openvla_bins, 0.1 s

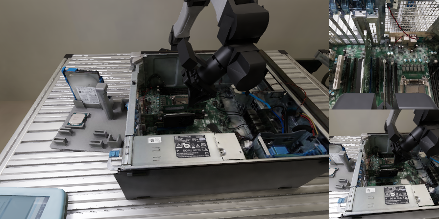R 83 -18 511, -62 56 55, -6 -74 67, 2. Camera 451, 2 -69 -73

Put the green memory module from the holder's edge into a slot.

129 129 129 128 127 130 0
